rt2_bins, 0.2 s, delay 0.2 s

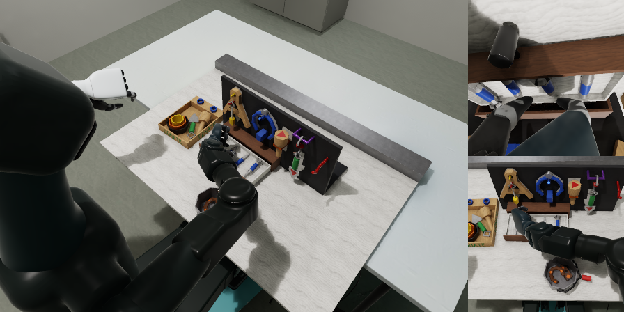R 573 93 65, 64 -14 -76, 19 98 -2, 33, tips -6 66 201, 0 115 198, -12 80 139, -35 88 135, -57 99 133. L 376 350 257, 37 19 -91, 85 -47 24, 27, tips -16 83 184, -7 163 173, 5 111 123, 28 117 119, 51 127 115. Camera 28 -422 942, 47 43 -77, 67 -74 0

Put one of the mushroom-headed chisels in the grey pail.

0 129 128 124 128 128 128 151 128 128 128 128 128 128 128 128 128 128 128 128 128 128 128 128 128 128 128 128 128 166 128 128 128 128 128 128 128 128 128 128 128 128 128 128 128
